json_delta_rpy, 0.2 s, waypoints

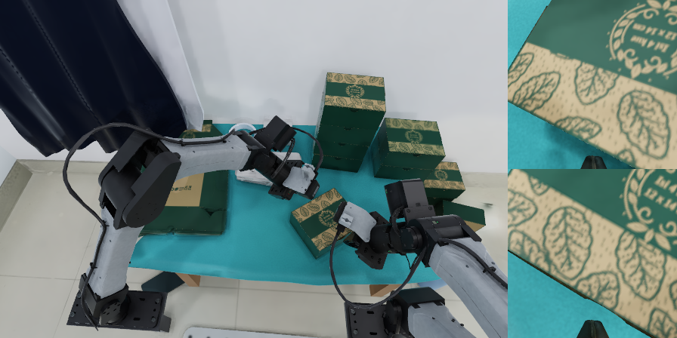R 159 -215 69, 23 44 -87, 90 -44 1, 0. L 280 -126 63, -20 -72 -66, -85 46 -24, 0. Camera -84 -34 738, 54 6 -84, 6 -100 -4

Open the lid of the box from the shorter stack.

{"right": {"position": {"x": 4.9, "y": 4.3, "z": -2.7}, "rotation": {"roll": 0.0, "pitch": -0.1, "yaw": 0.0}}, "left": {"position": {"x": -3.9, "y": -1.8, "z": 0.8}, "rotation": {"roll": -0.1, "pitch": -0.1, "yaw": 0.1}}}
